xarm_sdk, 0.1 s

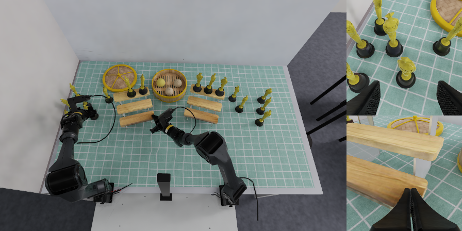R 387 81 69, 70 65 -29, 68 -73 -1, 0. L 364 429 158, 65 21 -73, 32 -95 1, 65. Camera -89 -18 1022, 46 -1 -89, 2 -100 2
right.set_servo_cartesian([387.0, 80.7, 69.0, -178.9, -72.9, 41.7])
right.set_gripper_position(0)
left.set_servo_cartesian([363.6, 428.9, 158.4, 179.5, -43.4, 19.0])
left.set_gripper_position(553)

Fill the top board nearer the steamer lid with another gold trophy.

right.set_servo_cartesian([380.0, 73.1, 42.8, -178.8, -68.4, 41.7])
right.set_gripper_position(2)
left.set_servo_cartesian([371.6, 431.5, 149.0, 179.4, -43.4, 18.9])
left.set_gripper_position(559)
